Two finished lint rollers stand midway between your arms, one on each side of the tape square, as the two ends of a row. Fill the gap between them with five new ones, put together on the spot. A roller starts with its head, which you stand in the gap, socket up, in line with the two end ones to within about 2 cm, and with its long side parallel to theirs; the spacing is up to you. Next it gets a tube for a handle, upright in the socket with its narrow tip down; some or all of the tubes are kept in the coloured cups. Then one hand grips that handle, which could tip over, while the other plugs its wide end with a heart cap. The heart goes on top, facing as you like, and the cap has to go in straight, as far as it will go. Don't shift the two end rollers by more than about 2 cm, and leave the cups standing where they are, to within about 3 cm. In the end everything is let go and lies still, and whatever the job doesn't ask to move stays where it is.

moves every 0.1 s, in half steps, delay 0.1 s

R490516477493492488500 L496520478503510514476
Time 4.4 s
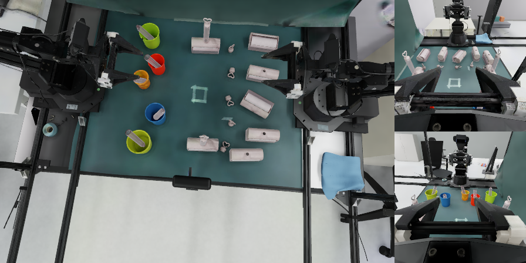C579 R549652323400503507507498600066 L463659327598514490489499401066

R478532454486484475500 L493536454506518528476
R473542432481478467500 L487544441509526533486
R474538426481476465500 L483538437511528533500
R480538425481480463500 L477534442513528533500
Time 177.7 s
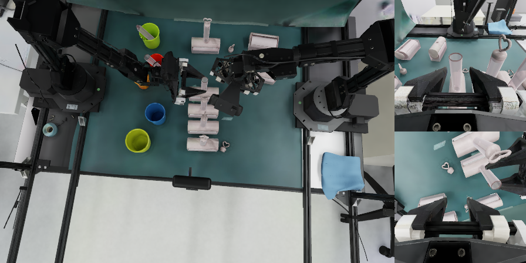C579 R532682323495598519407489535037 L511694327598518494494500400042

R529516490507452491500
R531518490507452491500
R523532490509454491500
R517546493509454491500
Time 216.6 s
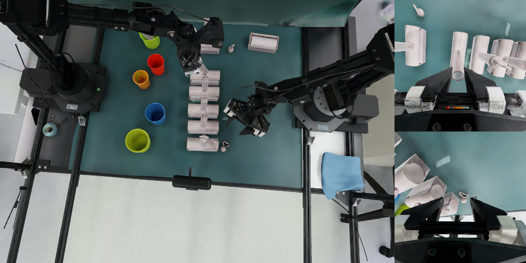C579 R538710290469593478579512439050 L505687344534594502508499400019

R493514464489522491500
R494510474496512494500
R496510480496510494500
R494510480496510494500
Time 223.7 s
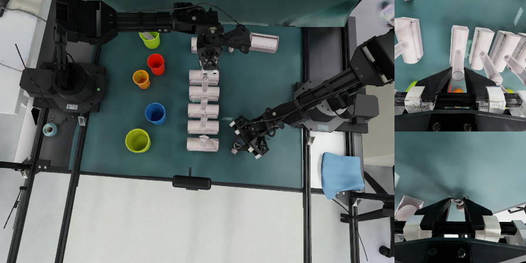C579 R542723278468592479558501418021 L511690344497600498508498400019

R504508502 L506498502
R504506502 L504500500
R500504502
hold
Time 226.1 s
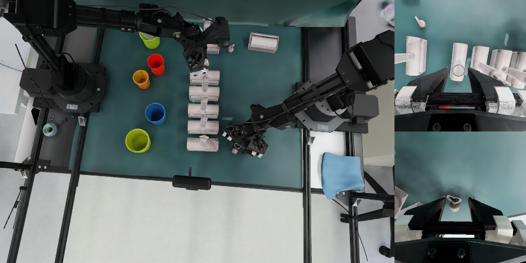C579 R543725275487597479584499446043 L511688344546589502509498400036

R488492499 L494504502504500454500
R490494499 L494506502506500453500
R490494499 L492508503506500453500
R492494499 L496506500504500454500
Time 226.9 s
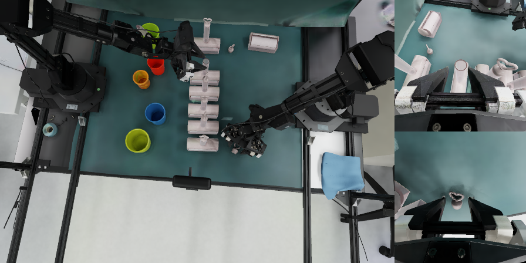C579 R542724275486597479584500446043 L511689345587549508510499400036

L502528496505502458500
L504528500505500462500
L506528502503500466500
L504526502504500474500
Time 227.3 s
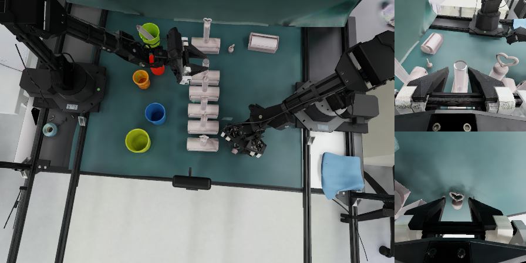C579 R542724275486597479584500446043 L513691345597524509509499400036

L500524498503500488500
L496522498
L494522496
L492522497
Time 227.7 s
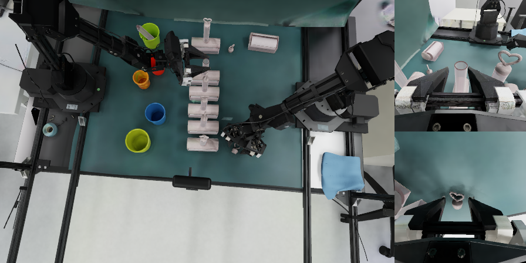C579 R542724275486597479584500446043 L514691346598517509510499400036

L492520497
L494516498
L496510498
L498506498
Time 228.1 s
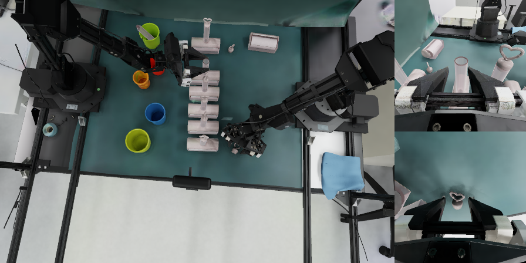C579 R542724275486597479584500446043 L514693346598518509509500400036

hold
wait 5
R500500498500498500500 L500500494
R500500494 L499500490500504500500
R500500496 L501500490
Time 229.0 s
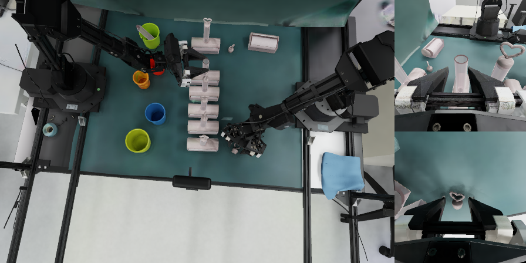C579 R541724275486597479584500446043 L513694345598519509509500400036

L502498494
R502502496 L502500496
L502498496
hold
R504502496
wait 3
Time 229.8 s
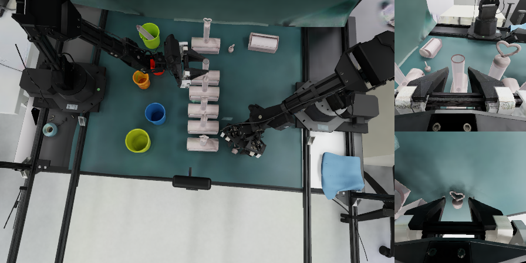C579 R541724275486597479584500446043 L513694344598519508508500400036

hold
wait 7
R500500500500498500460 L500500500500500500465
R500500500500498500460 L500500500500500500465
R498500502500500500471 L500500500498498500479
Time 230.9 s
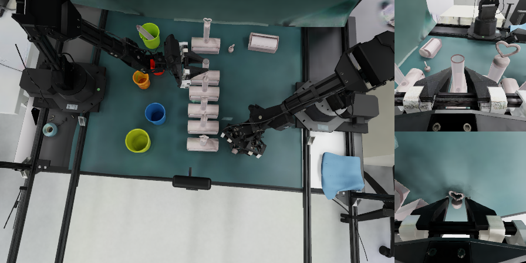C579 R541724275486597479585500447020 L513694344598519508508500400017

R500500500500500500480 L500500502500498500484
R500500502500500498480 L500500502500500500484
R500502502500500498480 L500500500500500500484
R498470504500498500490
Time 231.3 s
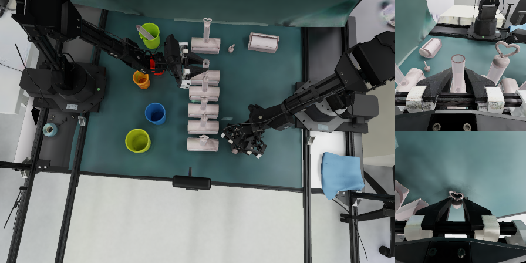C579 R542724275487597479585500447020 L513694344598519508508500400017

R494440506500496504490
R490424505500496506490
R479430518501488514490
R472442532504478520490
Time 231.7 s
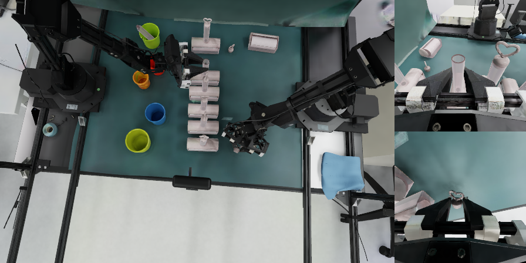C579 R542715276487597479587501451020 L513694344598519508508499400017

R467452545506470526490
R465456547508468527490
R468460551510468527490
R470460552512468527490
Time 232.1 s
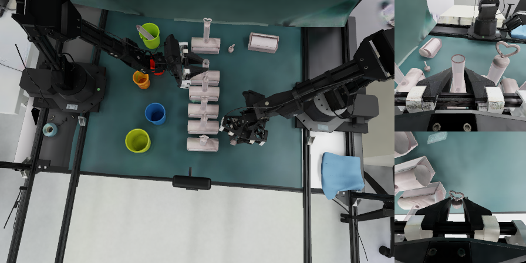C579 R536709283477595480594517471020 L513694344598519508508499400017

R474462552516468525490
R478464552516468525490
R480464554518468523490
R480464556518468523490
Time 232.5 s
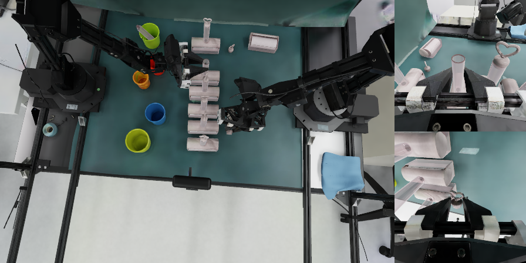C579 R532703292468593483595531495020 L513694344598519508508499400017

R484464555520468523490
R484464555522468524490
R486464555522470522490
R488464557524470522490
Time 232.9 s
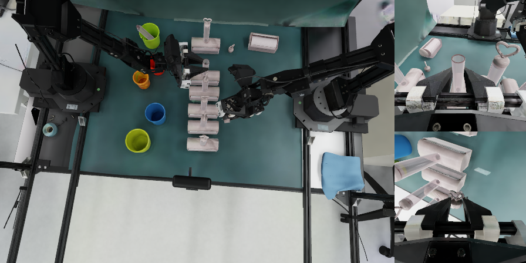C579 R529697301460591487589542519020 L513694344598519508508499400017

R490464557526472520490
R490462555526472520490
R494466555528470520490
R494464557528472520490
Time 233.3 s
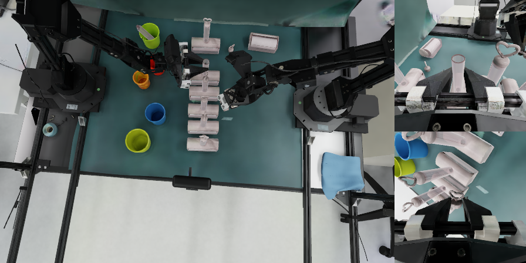C579 R527692310452587492577546543020 L513694344598519508508499400017

R496464556529472518490
R498464556531474518490
R498464556533474516490
R498464554533474516490
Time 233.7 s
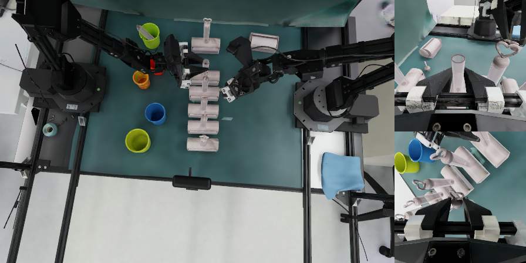C579 R527686320445583499563543565020 L513694344598519508508499400017

R492468555533474514490
R484472557533476514490
R476476558535476513490
R472474558535476513490
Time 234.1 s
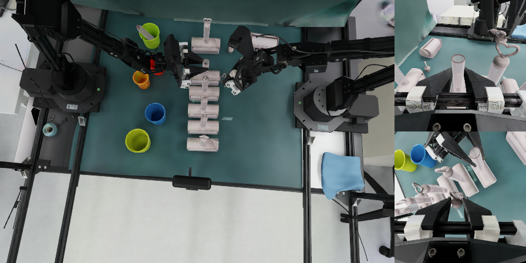C579 R526683329440580506548530582020 L513694344598519508508499400017

R469472561537478511490
R469474563537478511490
R467474563537480509490
R467476561535482509490
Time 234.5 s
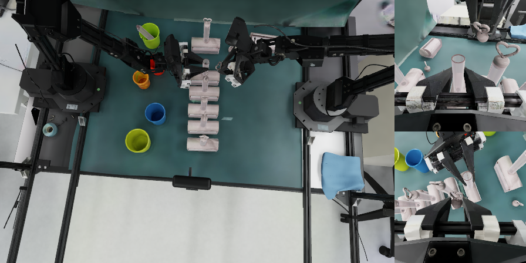C579 R521679338435575514533512594020 L513694344598519508508499400017

R473482540523488506490
R468488527510494505490
R463492519504498506490
R461492517504500506490
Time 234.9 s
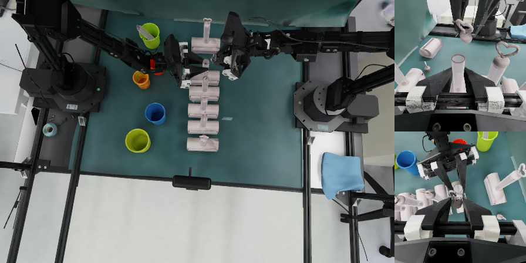C579 R517679343434573516527503596020 L513694344598519508508499400017

R465492517502502506490
R469490514
R473488514
R475490514502500506490
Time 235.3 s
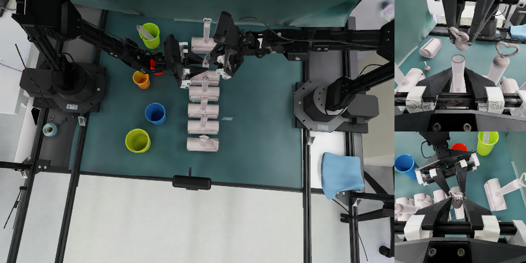C579 R513680345433573517527502596020 L513694344598519508508499400017

R475488514502500506490
R475488514
R481488511
R487490509
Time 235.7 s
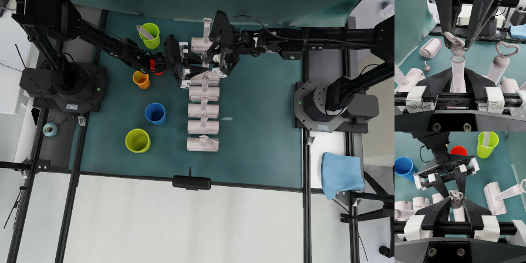C579 R510680346433572517526501597020 L513694344598519508508499400017

R491488509
R490486507
R490486507
R490486507
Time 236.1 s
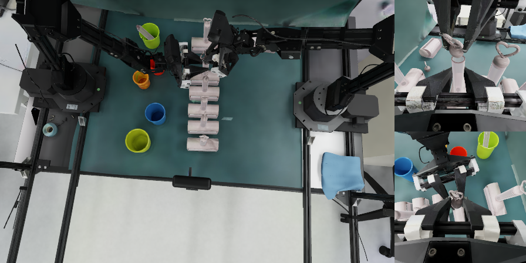C579 R510680346433572517526501597020 L513694344598519508508499400017

R494490504
R498494504
R498496502
hold
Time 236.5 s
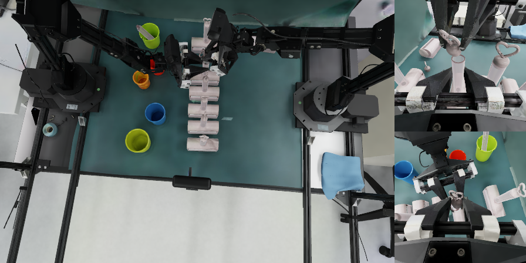C579 R509679347432571518527502596020 L513694344598519508508499400017

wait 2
R504498496
R507498491502498502490
R511500489
R515500485
R511508485
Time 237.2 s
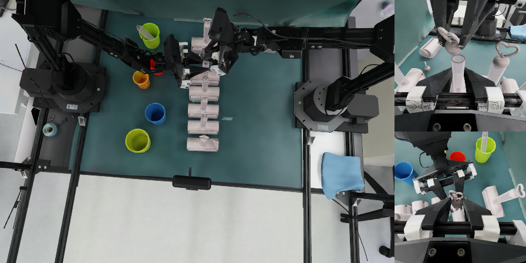C579 R510678347431570518527501596020 L513694344598519508508499400017

R507516487
R505514492
R505516492
R505522492
